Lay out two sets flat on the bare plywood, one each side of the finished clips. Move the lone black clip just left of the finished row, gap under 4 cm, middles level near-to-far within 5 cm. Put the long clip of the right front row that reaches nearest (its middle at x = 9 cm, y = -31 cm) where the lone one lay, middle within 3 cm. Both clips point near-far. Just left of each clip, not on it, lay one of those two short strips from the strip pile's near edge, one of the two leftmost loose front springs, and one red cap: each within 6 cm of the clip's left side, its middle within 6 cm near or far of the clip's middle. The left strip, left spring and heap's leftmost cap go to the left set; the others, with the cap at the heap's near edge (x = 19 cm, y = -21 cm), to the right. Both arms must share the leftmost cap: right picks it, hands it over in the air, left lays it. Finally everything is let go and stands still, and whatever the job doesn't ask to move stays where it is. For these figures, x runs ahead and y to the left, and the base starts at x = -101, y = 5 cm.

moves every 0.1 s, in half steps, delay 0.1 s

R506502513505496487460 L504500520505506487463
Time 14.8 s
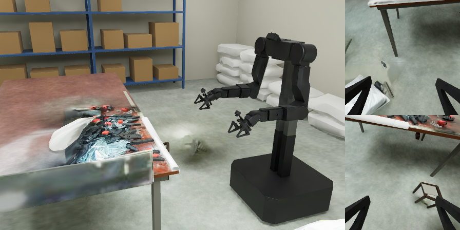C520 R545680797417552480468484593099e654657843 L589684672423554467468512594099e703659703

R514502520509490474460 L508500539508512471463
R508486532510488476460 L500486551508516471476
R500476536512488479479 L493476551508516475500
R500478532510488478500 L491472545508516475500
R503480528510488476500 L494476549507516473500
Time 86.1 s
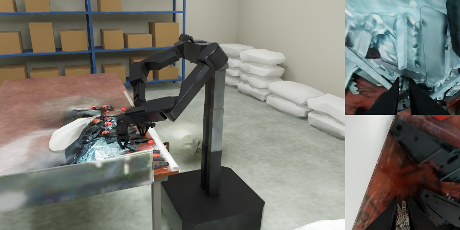C520 R452696694495600494429492430015e438598754 L427696648498600510481490598014e495618618

R494498506 L496500482
R496498505 L496500482
R494494500 L496500482
R494494498 L496500482
R494496498 L496500482
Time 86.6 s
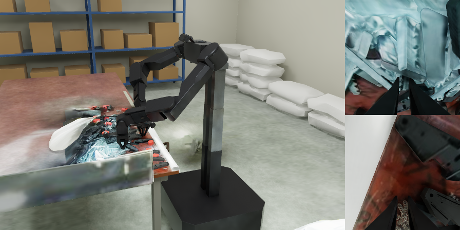C520 R452697696495600494429493430015e438599755 L427696648498600510481490598014e495618618

R497496497 L496500482
L496500482
L496500482
L496500482
L496500482
L496500482
L497492484
L499484489
L499480489
L496476494
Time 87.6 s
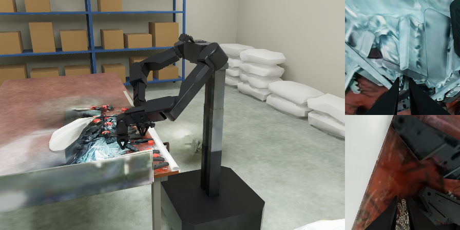C520 R451697695495600494429492430015e438599755 L428696648498600509479491597014e495618618

L492474491
L493474485
L492480480
L492486480
L491490484
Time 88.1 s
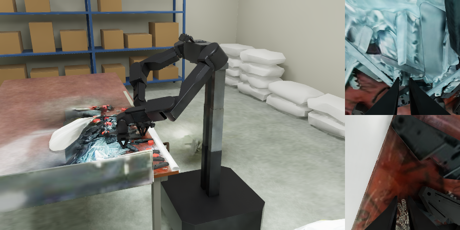C520 R451697696495600494429492430015e438599755 L428694648499600510480490597014e495618617

L491492484
L491492484
L490494486
L493494485
L493492485
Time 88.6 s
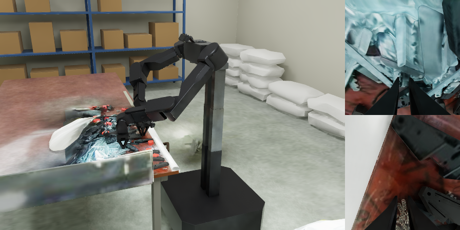C520 R451697696495600494429492430015e438599755 L428695648498600510480490598014e495618617

L494492485
L494492487
L494492487
L492490491
L494494492
L496496492
L498494493
L498494495
L497494497
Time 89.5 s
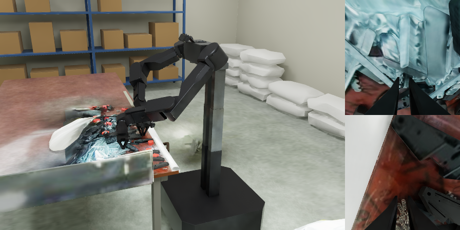C520 R451697696495600494429492430015e438599755 L428695647498600509480491598014e495618617

L497494497
L497494497
L499496497
hold
hold
hold
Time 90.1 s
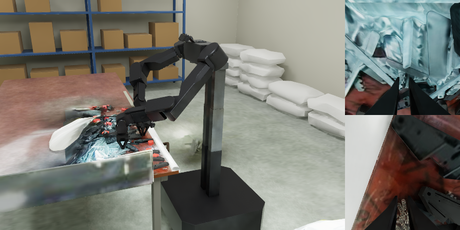C520 R451697696495600494429492430015e438599755 L427694647498600509480491598014e495617617

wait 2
L503502499
L503502497501502498500
L504502493
L503502491
L503504491
L502502494
L501502496
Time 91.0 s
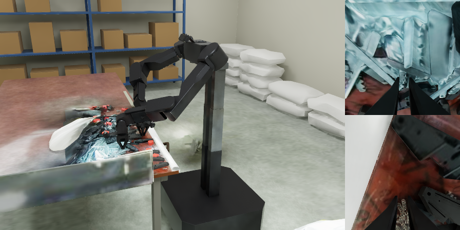C520 R451697696495600494429492430015e438599755 L428695646498600509481491598014e495617617

L502502494
L502502494
L501502496
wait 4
L500502500
L500504500
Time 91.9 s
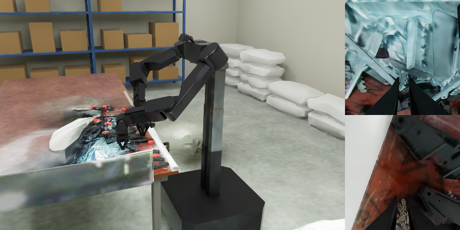C520 R451697696495600494429492430015e438599755 L428695645498600509481491598014e495617617

L500504500
L501504504
L501506504
L501508504
L499506504
L499504502
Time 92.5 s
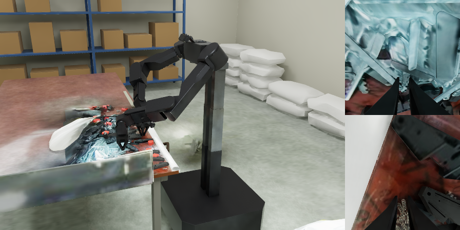C520 R451697696495600494429492430015e438599755 L428695645498600509481491598014e495617617

L499504502
L501504503
L501504503
L502504501
L501504503
L502504501
L502504501
hold
L502504501
hold
L502504501
L501498503
L501490504
L500486506
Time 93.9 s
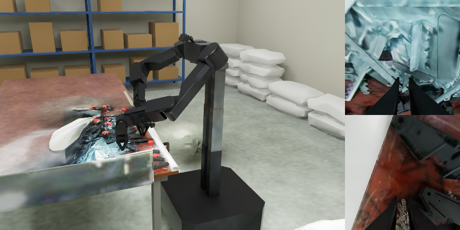C520 R451697696495600494429492430015e438599755 L427695644498600508481492598014e495617616

L497480514
L498486518
L497490520
L496496518
L496498518
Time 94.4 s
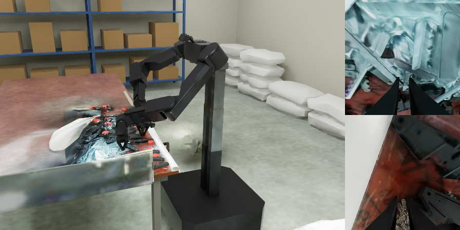C520 R451697696495600494429492430015e438599755 L428695644499600508479492597014e495617616

L497498514
L499496510
L499496510
L499494510
L499494510
L499494510
L499496508
L498496506
L498496506
L498498506
L500498506
L500496506
L498496506
L499498504
hold
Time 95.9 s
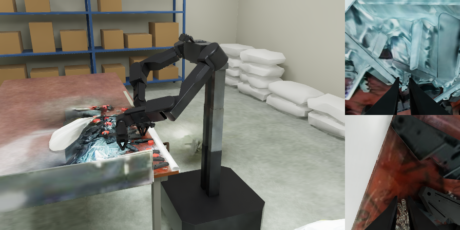C520 R451697696495600494429492430015e438599755 L428695644499600508480492598014e495617617

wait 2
L499500502
L499502502
L500504500
L499506496
L502508494
L502508494
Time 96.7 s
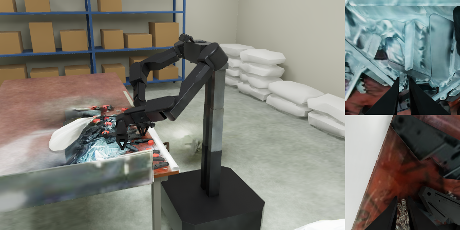C520 R451697696495600494429492430015e438599755 L427695646498600509481491598014e495617617

L503508492
L504508489
L504508489
L506508489
L506508489
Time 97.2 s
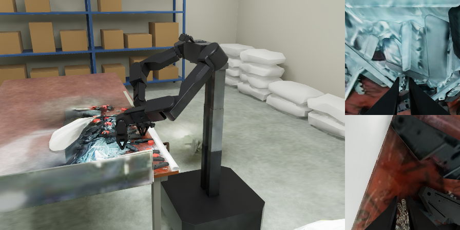C520 R451697696495600494429492430015e438599755 L427695646498600509482491598014e495617617

L504506493
L504506493
L503504497
hold
hold
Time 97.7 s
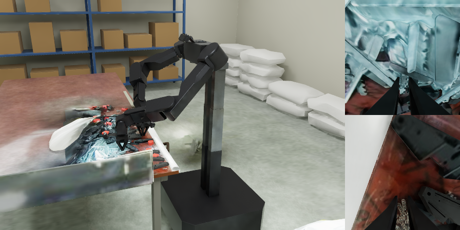C520 R451697696495600494429492430015e438599755 L427696645498600508481491598014e495617617

hold
R500498500502500501495 L502500501500500500495
R500498500502500501495 L502500501500500500495
R500500500501500498495 L502500501500500500495
R502500501501500498495 L502500501500500500495
R502498501500500500495 L502500501500500500495
R503498499500500500495 L502500501500500500495
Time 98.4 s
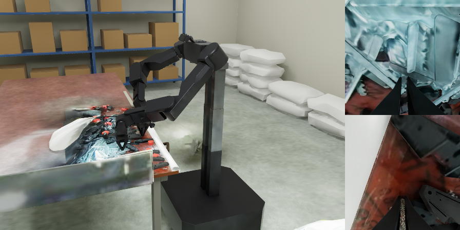C520 R451697696495600495429493430006e438599755 L427696645498600508481491598008e495617617

R504498499500498500495 L502500501500500500495
R504498499500498500495 L502500501500500500495
R504498499500500500506 L502500501500500500506
hold
hold
hold
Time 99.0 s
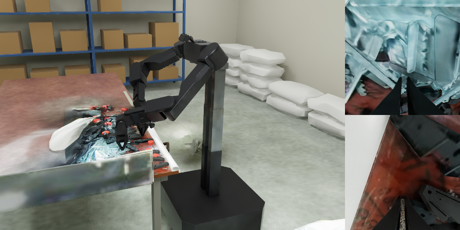C520 R451697696494600496429493430006e438599755 L427696645498600508481491598008e495617617

R501492498 L500496500
R503484499 L500492500
R503480499 L499488497500498500500
R501476498 L497486497500494500500
R492460497 L496480501500484500500
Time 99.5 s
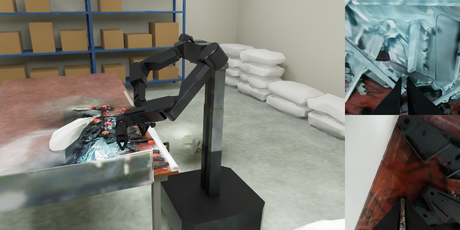C520 R452696696495600496429494430006e438598756 L427696645498600508479492597008e495617617

R490448499 L493474502500476500500
R489446488 L490460503503486503500
R493450478 L485446507504496506500
R496464463 L496432492502500505500
R499472449498502499500 L510424465
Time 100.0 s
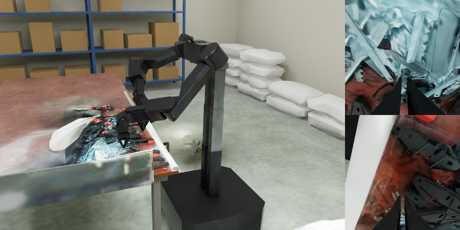C520 R451687694495600497428494431005e436594756 L429692647500600508468492594008e496618616

R500482445 L524436441498500506500
R488490454499504504500e504506470 L530448436497502508500
R480492466501508503500e505508479 L536456443500502506500
R487496477500508500500 L523464463
R496502475500506500500 L527476463e529474457
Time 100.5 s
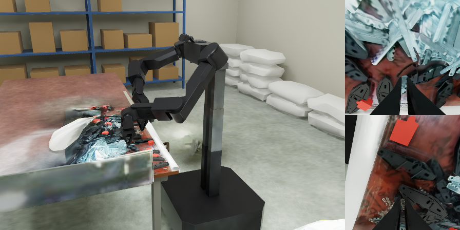C520 R451683684495600496426494433005e437594749 L439684635499600507467493594008e505614603

R501506473501506498500 L534480457499502504500e535472453
R500506464501508498500 L545478435495504502500
R498504476500506500500 L527478446
R498504476500506500500 L532484456
R498504476501508498500 L536484457
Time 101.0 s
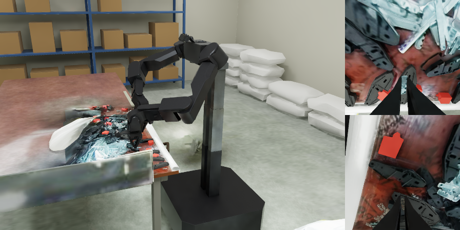C520 R452683678496600496424494435005e437594743 L449683625500600507467494594008e515611594

R499504466501508498500 L545482444499502504500
R500504475 L531480447
R500506477502506501500 L528480455
R500506475501508498500 L531478458
R501504466501506498500 L547480444499502504500e553464463
